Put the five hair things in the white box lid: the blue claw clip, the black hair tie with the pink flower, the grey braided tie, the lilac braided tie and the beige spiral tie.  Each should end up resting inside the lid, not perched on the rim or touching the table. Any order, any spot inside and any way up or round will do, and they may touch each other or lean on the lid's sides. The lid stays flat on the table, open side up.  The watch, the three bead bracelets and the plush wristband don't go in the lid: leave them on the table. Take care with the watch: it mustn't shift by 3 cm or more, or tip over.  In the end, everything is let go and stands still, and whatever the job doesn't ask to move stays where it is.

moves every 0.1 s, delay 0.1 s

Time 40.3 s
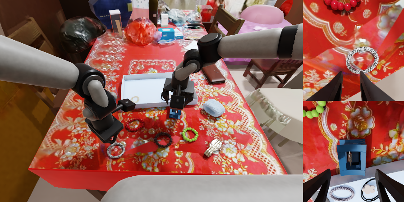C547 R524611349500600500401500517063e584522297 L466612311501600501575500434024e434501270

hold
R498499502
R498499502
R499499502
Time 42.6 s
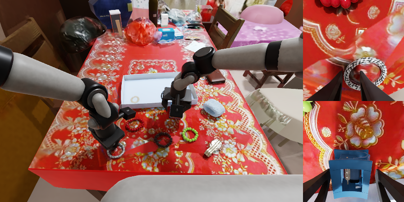C547 R524621350499600500401500515063e583528300 L465622311501600500576499435024e434507275

R501502499500501500472 L499501503501500500484
R502501499500501499486 L499500502501500500493
R503501500500501499492 L499500502
R503501500500501499492 L499500502
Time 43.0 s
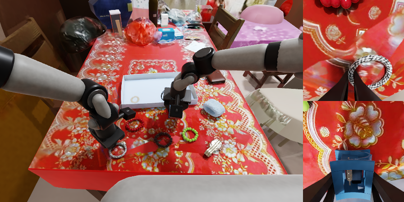C547 R523622350499600500401499516044e583529300 L465623311501600500576499435007e434507275

R503501499500500499492 L499500502
R503489499 L499487501
R503477499 L499475501
R501461500 L502460500e495481478
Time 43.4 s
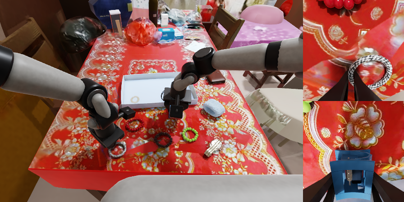C547 R524620350500600500401500516044e583527299 L465621312500600501575501434007e434506274

R501452503 L503454499e494479473
R500466504 L502470499
R500485503 L501488499
R501497498 L503497496
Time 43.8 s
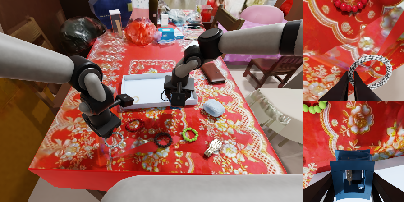C547 R524607351500600501401500516044e584520297 L464608313500600503575502434007e433500267

R501498498 L504498495
R501498498 L503498497
R501498498 L501498498
R501498499
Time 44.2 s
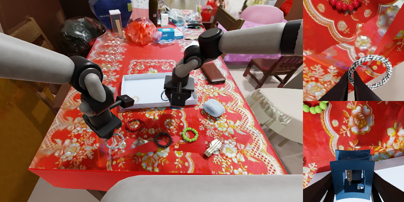C547 R524607350500600501401500516044e584520297 L465608312501600501575500434007e433500267

R500498499
R499498500
R499498500
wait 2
R501498509502507502490 L503498515502501500500
R503498518504515504490 L505498530504501501500
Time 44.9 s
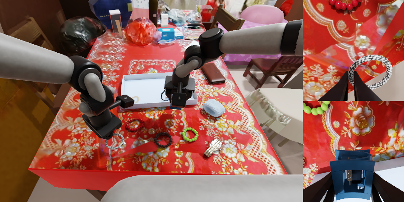C547 R524607350500600501401500517044e584520297 L465608312501600501575500434007e433500267

R503498516504512503490 L503499527504501501500
R501497513503509503490 L504501523503501500500
R499497515504510504490 L505501530505501500500
R500497518504512505490 L507499540507502500500
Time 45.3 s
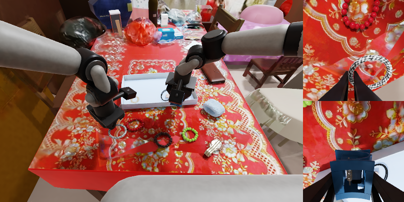C547 R525608356497600505405496532044e585521297 L466607322500600506575504434007e435501271

R501497512503508503490 L506500526504501500500
R501497512503508503490 L505501525503501500500
R502497516504511504490 L506500533505501500500
R502497518504513504490 L507499540507501500500
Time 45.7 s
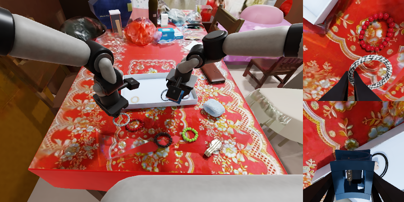C547 R526608361494599510412490546044e586522297 L468606337499599514573510433007e438503278

R501497513503508503490 L506501525504501500500
R500497513504508503490 L506502524503501500500
R501497516504511503490 L507501532505502500500
R502497518504512504490 L507499539506502500500
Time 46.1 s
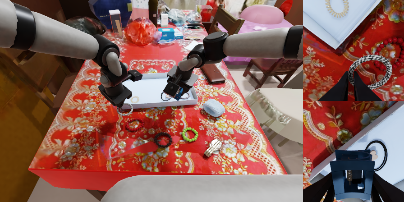C547 R527608366493599514419486557044e586522297 L469606349499598521572515433007e441505283

R500496513503508503490 L507501525504501499500
R500497513504508503490 L507501525504501499500
R500496516504511503490 L506501532505501500500
R500497517504512504490 L508499540506501500500
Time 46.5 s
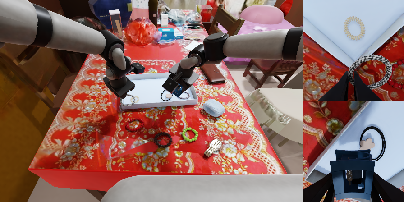C547 R529608371492598519428481567044e587524297 L471605361499596527571520433007e445508288

R498497513504507503490 L508501525504501499500
R499497513504507503490 L508502524504502499500
R500497516504511503490 L507501532505502500500
R500496518504512504490 L509500539506501500500
